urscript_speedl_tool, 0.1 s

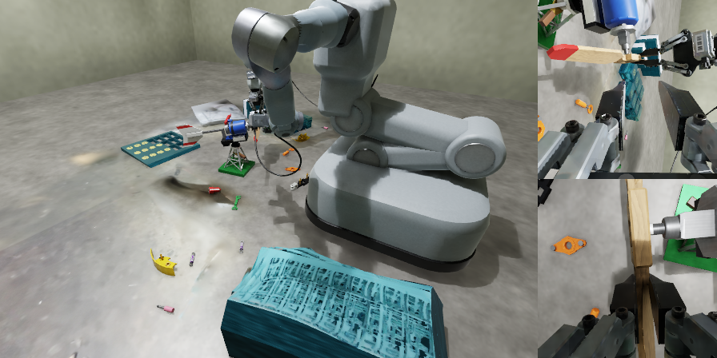R -45 511 1337, 10 97 -21, -99 12 10, 11. L -25 420 1101, -25 36 90, -1 -93 37, 26. Camera 770, 0 54 84, 100 -1 0

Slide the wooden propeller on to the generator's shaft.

speedl(in_tool([0.008, 0.022, 0.005, 0.01, 0.03, 0.01]), a=5) # right
rq_move(255) # right
speedl(in_tool([0.000, 0.000, 0.000, 0.00, 0.00, 0.00]), a=5) # left
rq_move(189) # left
